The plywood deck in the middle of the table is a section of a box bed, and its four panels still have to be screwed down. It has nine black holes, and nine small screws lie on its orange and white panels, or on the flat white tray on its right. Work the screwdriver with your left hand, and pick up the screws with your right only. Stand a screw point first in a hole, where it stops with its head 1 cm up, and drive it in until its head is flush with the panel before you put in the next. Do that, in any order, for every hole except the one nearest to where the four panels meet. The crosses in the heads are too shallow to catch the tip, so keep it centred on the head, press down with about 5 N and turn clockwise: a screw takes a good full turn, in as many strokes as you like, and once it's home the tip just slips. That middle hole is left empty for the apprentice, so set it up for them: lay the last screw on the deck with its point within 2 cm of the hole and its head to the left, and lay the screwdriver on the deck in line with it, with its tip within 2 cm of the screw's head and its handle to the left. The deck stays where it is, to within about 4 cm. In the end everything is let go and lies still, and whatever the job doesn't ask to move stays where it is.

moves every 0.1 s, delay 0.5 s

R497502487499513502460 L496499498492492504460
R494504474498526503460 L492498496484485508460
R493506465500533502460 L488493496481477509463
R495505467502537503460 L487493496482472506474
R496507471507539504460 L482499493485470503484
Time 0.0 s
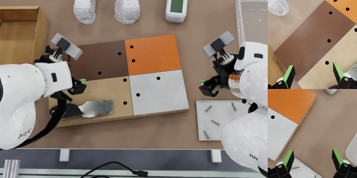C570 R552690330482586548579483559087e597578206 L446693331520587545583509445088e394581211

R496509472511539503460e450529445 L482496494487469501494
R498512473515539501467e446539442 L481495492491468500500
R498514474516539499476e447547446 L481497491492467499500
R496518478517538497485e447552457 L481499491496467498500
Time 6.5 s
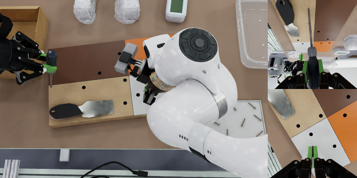C570 R500690317478597508530499595005e585581225 L443661326566574514479500598026e392582201

R504501501 L503499500
R503501501 L500496500
R503501500 L500497500
R501500500 L500498500
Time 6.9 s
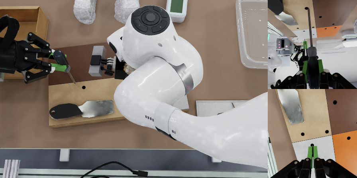C570 R492690319487599501507500600005e576586234 L449665328584553507492500600026e390581214

L500498500
L500498499
hold
hold
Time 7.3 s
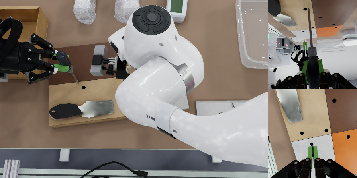C570 R493690319488599501507500600005e577586234 L450666328585552507492500600026e391581216

hold
hold
hold
hold
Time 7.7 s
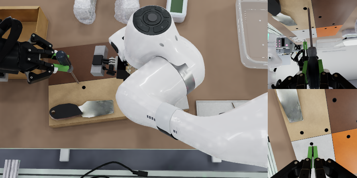C570 R493690319488599501507500600005e577585234 L450666328585552507493500600026e391581216

L508502496
L516504491
L513505494
L504506499
L498507502
L500509501
L501508502
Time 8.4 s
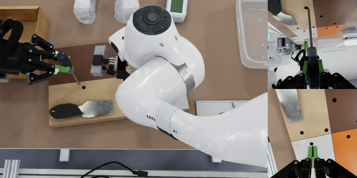C570 R493690319488599501507500600005e577585234 L452666327586551506493500600026e391581215

L500506502
L500504501
L501503501
L501501501500500500514
